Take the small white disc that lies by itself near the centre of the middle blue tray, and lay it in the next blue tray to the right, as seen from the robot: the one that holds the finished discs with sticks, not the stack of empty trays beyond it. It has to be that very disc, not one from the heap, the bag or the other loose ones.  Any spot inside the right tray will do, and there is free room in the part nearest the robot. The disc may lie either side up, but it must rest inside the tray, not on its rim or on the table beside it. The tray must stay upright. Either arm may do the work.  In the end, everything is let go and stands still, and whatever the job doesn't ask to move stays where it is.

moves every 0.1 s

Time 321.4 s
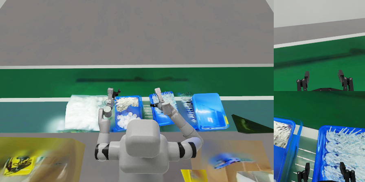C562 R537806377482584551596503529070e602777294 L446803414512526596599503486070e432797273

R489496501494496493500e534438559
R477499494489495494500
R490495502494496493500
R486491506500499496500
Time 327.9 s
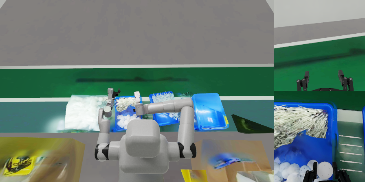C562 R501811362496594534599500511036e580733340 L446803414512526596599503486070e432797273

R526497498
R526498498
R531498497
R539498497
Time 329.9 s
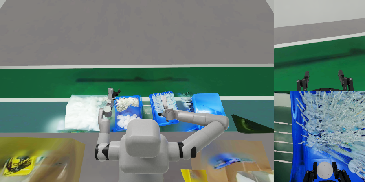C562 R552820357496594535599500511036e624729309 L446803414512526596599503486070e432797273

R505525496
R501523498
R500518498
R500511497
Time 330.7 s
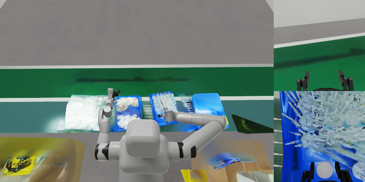C562 R553829356497594534599500511049e623732310 L446803414512526596599503486070e432797273

hold
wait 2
R499491499
R499481500
R500469503500500501515
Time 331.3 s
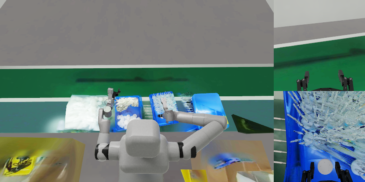C562 R553824355496594533599500511052e623730309 L446803414512526596599503486070e432797273

R500462505501500500515
R500461507502500500516
R499464507501500501508
R501479506501500500505
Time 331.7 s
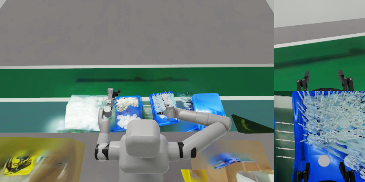C562 R553811357496594533599500511069e625725307 L446803414512526596599503486070e432797273

R501491505
hold
hold
hold
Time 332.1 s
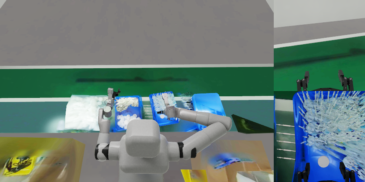C562 R553810358496594534599500511070e625725307 L446803414512526596599503486070e432797273

hold
hold
hold
hold
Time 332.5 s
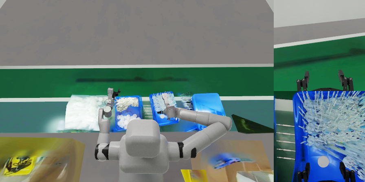C562 R553810358496594534599500511070e626725306 L446803414512526596599503486070e432797273

hold
hold
hold
hold
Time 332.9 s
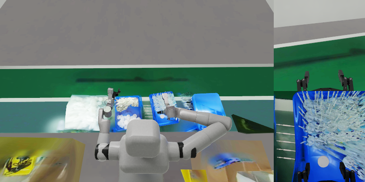C562 R553810358496594534599500511070e626724306 L446803414512526596599503486070e432797273

done
